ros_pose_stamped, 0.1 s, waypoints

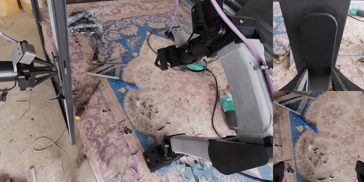R 276 -293 317, 46 1 -89, 0 -100 -1, 90. L 370 93 267, 9 -94 -32, -99 -11 3, 29. Camera 22 23 675, 40 -36 -84, -38 -90 20
right_pose: {position: {x: 0.2763, y: -0.2930, z: 0.3172}, orientation: {x: -0.971, y: 0.003, z: -0.238, w: 0.006}}
right_gripper: {position: 0.0896}
left_pose: {position: {x: 0.3703, y: 0.0926, z: 0.2666}, orientation: {x: 0.610, y: -0.538, z: 0.425, w: 0.396}}
left_gripper: {position: 0.0285}

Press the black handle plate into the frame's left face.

right_pose: {position: {x: 0.2763, y: -0.2930, z: 0.3173}, orientation: {x: -0.971, y: 0.003, z: -0.238, w: 0.006}}
left_pose: {position: {x: 0.3714, y: 0.0860, z: 0.2662}, orientation: {x: 0.605, y: -0.541, z: 0.432, w: 0.393}}
left_gripper: {position: 0.0121}
